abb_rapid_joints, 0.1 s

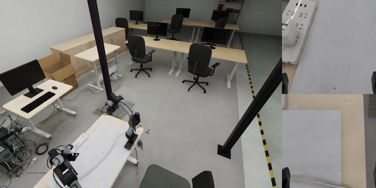R joints -20 72 89 -80 -10 -18, 258 -373 299, 49 1 -87, 2 -100 0, 98. L joints -14 110 77 -33 45 53, 383 90 120, 10 -76 -64, -98 -19 6, 97. Camera -471 411 1338, 35 -70 -62, -90 -44 0
T_ROB_R: MoveAbsJ [-19.7,72.0,89.5,-80.1,-9.8,-18.5], vmax, fine, tool0;
T_ROB_R: g_MoveTo 98.2;
T_ROB_L: MoveAbsJ [-14.5,109.8,77.1,-33.3,45.1,53.2], vmax, fine, tool0;
T_ROB_L: g_MoveTo 96.9;

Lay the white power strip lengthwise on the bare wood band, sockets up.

T_ROB_L: MoveAbsJ [-13.9,107.8,76.7,-32.5,43.3,52.9], vmax, fine, tool0;
T_ROB_L: g_MoveTo 98.2;
